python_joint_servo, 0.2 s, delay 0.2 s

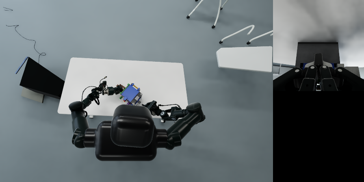R joints 55 -41 -26 109 -113 -8 -25, 275 -113 68, 44 56 -71, -79 62 0, 3. L joints -43 15 -14 -41 41 -41 -24, 414 57 99, 26 -89 -37, 23 -31 92, 0. Camera 10 -45 1283, 31 0 -95, 2 -100 1
right.servo_j([0.968, -0.711, -0.453, 1.901, -1.979, -0.137, -0.441])
right.gripper.move(0.003)
left.servo_j([-0.758, 0.253, -0.240, -0.722, 0.721, -0.724, -0.414])
left.gripper.move(0.000)

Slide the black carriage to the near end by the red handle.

left.servo_j([-0.751, 0.275, -0.243, -0.788, 0.700, -0.697, -0.370])
